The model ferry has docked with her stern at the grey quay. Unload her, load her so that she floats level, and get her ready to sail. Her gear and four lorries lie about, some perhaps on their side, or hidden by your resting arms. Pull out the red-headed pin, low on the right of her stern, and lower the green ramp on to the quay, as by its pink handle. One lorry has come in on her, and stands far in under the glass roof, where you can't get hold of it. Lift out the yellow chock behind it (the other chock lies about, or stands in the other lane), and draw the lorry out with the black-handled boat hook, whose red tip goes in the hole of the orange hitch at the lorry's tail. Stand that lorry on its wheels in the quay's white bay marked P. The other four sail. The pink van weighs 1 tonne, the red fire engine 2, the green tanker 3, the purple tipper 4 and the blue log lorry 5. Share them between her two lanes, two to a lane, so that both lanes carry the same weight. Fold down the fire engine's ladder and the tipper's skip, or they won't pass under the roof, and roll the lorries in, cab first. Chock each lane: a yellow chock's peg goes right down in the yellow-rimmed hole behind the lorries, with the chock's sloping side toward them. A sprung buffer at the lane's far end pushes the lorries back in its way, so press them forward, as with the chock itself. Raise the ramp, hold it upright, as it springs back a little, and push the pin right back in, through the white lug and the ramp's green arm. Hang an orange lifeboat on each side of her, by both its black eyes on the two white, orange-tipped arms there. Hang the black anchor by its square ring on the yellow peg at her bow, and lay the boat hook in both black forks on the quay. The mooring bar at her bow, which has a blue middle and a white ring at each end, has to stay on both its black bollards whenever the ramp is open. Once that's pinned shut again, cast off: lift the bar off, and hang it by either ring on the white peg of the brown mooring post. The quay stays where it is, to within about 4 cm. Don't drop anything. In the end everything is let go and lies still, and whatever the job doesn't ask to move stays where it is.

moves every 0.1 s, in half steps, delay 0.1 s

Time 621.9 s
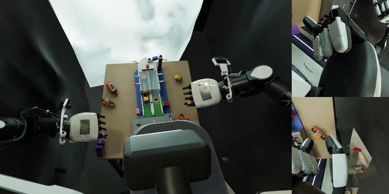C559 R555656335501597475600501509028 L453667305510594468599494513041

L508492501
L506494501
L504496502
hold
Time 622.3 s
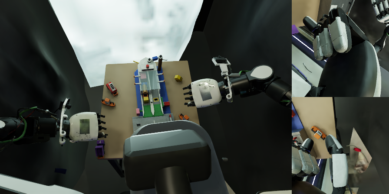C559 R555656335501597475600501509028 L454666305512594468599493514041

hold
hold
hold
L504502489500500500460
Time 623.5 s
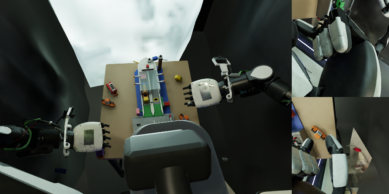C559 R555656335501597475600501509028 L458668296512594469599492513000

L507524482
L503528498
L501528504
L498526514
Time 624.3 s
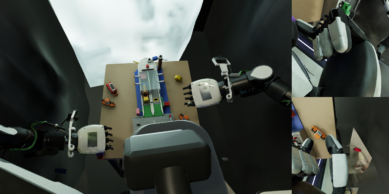C559 R555656335501597475600501509028 L459674297512594468599492513000

L499526508
L500518503
L500510500
L498496497498500501540
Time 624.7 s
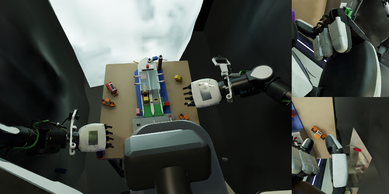C559 R555656335501597475600501509028 L459677300512594468599491513000

L498480497498500501540
L490476503500500503540
L478478514501500504526
L479478519501500502517
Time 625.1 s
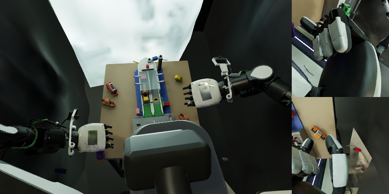C559 R555656335501597475600501509028 L458674299512593466599492513034

L479478521504500502510
L486486515504500502507
L493494508503500500506
L497500502500500500505
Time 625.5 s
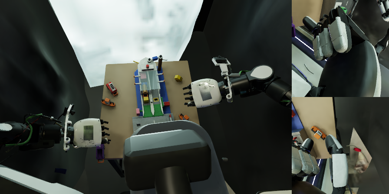C559 R555656335501597475600501509028 L456671301512594467599492513040

hold
hold
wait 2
L506514485
L513526468
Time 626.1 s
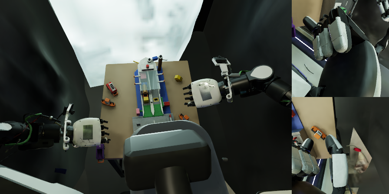C559 R555656335501597475600501509028 L456671302512594469599492513041

L517540460
L518546461494500499500
L512532476
L510526483
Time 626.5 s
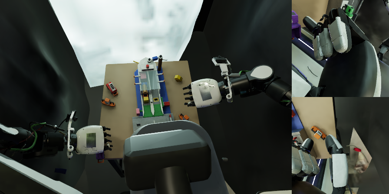C559 R555656335501597475600501509028 L458678296511594468599493513041

L506526491
L504520495
L501510494
L500502497499500498460
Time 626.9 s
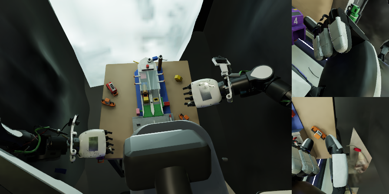C559 R555656335501597475600501509028 L459681295511594468599492513041

L500502500500500500460
L500502500500500500470
L502502499500500500478
L502502499500500500478
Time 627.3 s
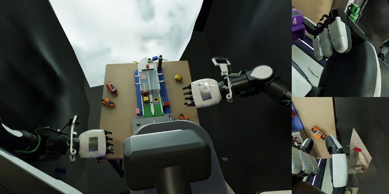C559 R555656335501597475600501509028 L459681295512594468599492513026

L502502499500500500478
L502476499
L500452497
L498458501
L498474507
L499490506
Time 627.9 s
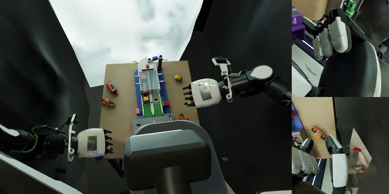C559 R555656335501597475600501509028 L458676295511594468599493513026

L500494503
L501494502
L501494502
L501496502
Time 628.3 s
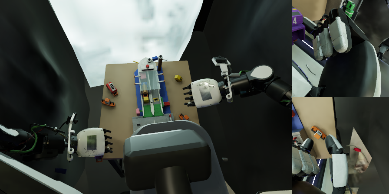C559 R555656335501597475600501509028 L458676295511594468599493513026

hold
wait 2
L516476508
L529452515
L545428529
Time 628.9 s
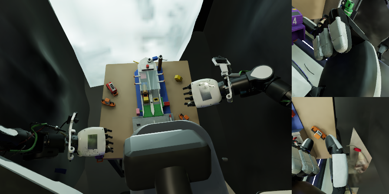C559 R555656335501597475600501509028 L461672295512593465599492512026

L548422537506500501490
L548428544510500500490
L546436548513498500490
L549448545512496499490
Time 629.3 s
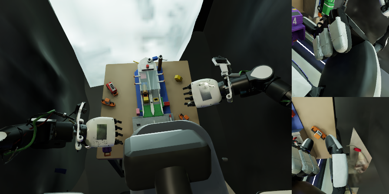C559 R555656335501597475600501509028 L469661298509592463599494511026

L554452545510496497490
L563460543508498497490
L573462547509500496490
L557472532508502494490
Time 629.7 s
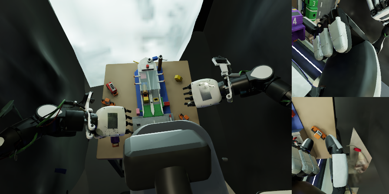C559 R555656335501597475600501509028 L479654306508593465599496514026

L560480530507504492490
L563488530
L575488539
L581494541
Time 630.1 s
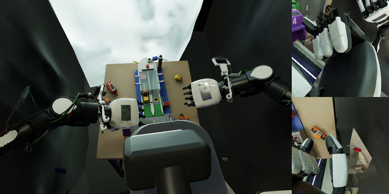C559 R555656335501597475600501509028 L488651310510594466599494513026

L581502541
L582508538
L555504523
L553516520
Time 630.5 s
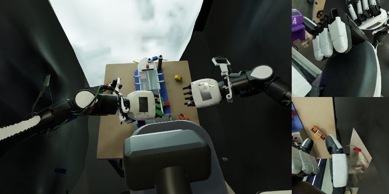C559 R555656335501597475600501509028 L500652317511594467599493513026

L555532526500502500490
L565542533
L548528517
L545536513
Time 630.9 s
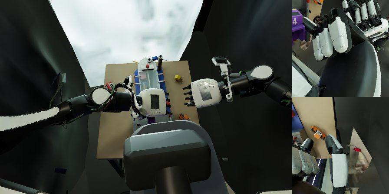C559 R555656335501597475600501509028 L509657322511594468599493512026

L545548519
L541550521
L530544520
L518540524
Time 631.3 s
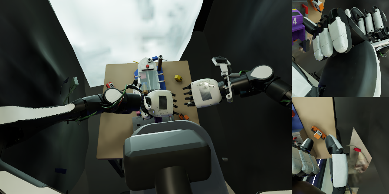C559 R555656335501597475600501509028 L516665326511594468599493511026

L506532538
L498522544
L498512534
L499506531
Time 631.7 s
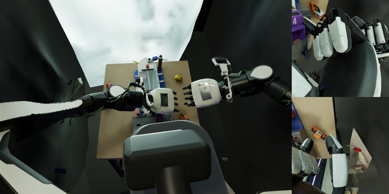C559 R555656335501597475600501509028 L517669332511594467599493511026

L500502530
L500500530
L499500526
L501500522
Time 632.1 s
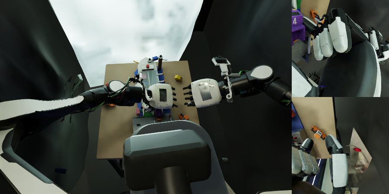C559 R555656335501597475600501509028 L516670336510594467599493511026

L500500520
L500500520
L500500520
L500500517
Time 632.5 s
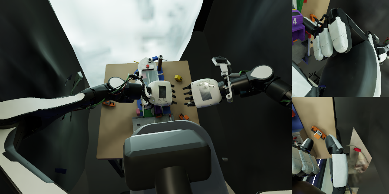C559 R555656335501597475600501509028 L516670340510594467599493511026

L501500512
L502500506
hold
hold
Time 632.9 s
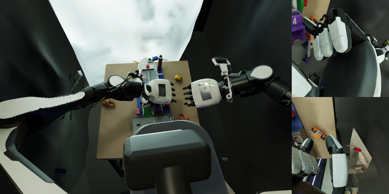C559 R555656335501597475600501509028 L515670341510594467599493511026

hold
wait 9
L500500500501500502517
L500500500501500502517
L500500500500500500514
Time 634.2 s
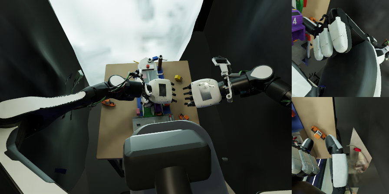C559 R555656335501597475600501509028 L516670341510594468599493512027

L500500497500500500508
L499502498500500500506
L499502498500500500505
hold
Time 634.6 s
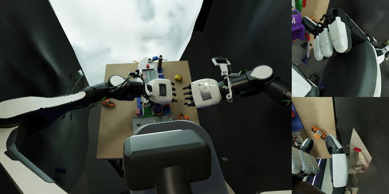C559 R555656335501597475600501509028 L516669341510594468599493512032

hold
L495474504
L492448509
L464430525500494497512
L435432537499484496512
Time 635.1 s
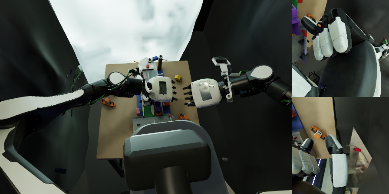C559 R555656335501597475600501509028 L515663342511593466599493512035

L417454543498480497510
L415470544498480497507
L419480539496480498505
L445488524497486500500
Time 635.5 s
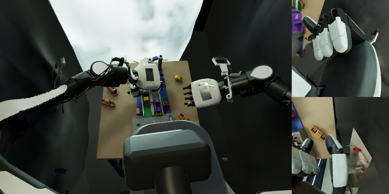C559 R555656335501597475600501509028 L502656348516592465597492522041

L445492527497486500500
L436496528496486498500
L427498533495484496500
L442500526497486500500
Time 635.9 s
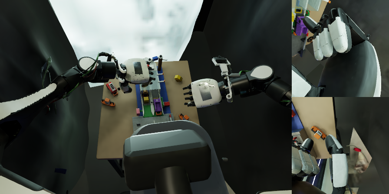C559 R555656335501597475600501509028 L491655353521591464594491532041

L439506526497486500500
L437510526496486498500
L426514531493482498500
L443510524496486501500
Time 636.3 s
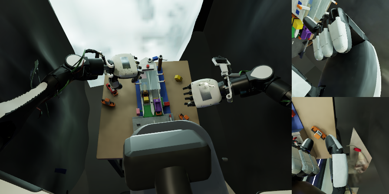C559 R555656335501597475600501509028 L482656357525589463592490539041

L443514524496486501500
L441520525496486498500
L433526528494486499500
L447520523496488501500
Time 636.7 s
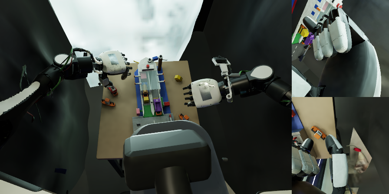C559 R555656335501597475600501509028 L471658362530588463588490547041

L459520519497490500500
L471522515497492500500
L473524511496494501500
L473520511
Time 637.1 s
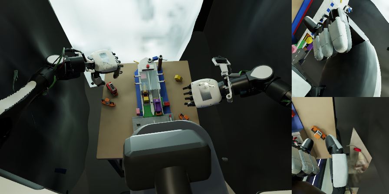C559 R555656335501597475600501509028 L463662365532587463584491554041

L479514509498496501500
L485512506
L488510507499496498500
L488512507
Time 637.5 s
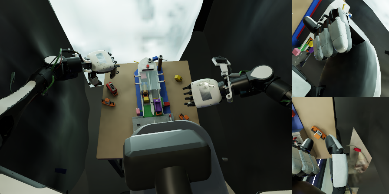C559 R555656335501597475600501509028 L459664367533587463583492556041

L486512505
L486510505498496501500
L492506503
L497504502
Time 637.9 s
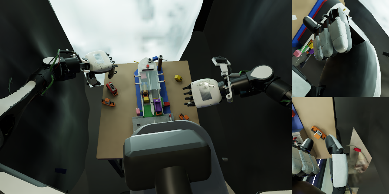C559 R555656335501597475600501509028 L457666368534587463582492557041

hold
hold
hold
L508502497500500500460
L515504496500498500460
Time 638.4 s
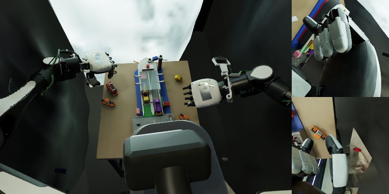C559 R555656335501597475600501509028 L457666368534587464581492558036

L519506495500498500470
L521506491500498500490
L520506493
L521504491499498498500
